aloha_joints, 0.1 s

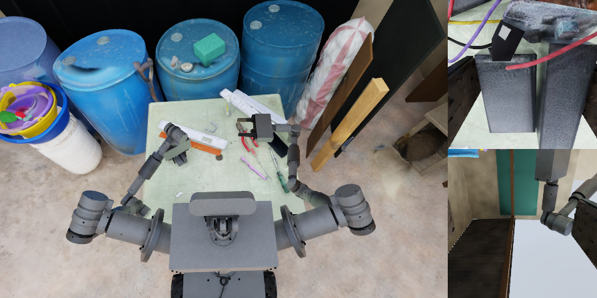R joints 136 -112 -27 -43 59 106 71, 538 -104 205, -1 100 9, -100 -1 0, 78. L joints 53 112 -77 -86 -11 113 -73, 437 224 69, -1 0 -100, 54 -84 0, 59. Camera -173 1 1326, 46 -1 -89, -3 -100 0
[0.929, 1.961, -1.351, -1.497, -0.198, 1.969, -1.279, 0.75, 2.381, -1.960, -0.474, -0.742, 1.028, 1.850, 1.243, 1.00]

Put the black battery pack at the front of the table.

[0.934, 1.966, -1.327, -1.504, -0.196, 1.960, -1.302, 0.56, 2.381, -1.960, -0.474, -0.742, 1.028, 1.850, 1.243, 1.00]
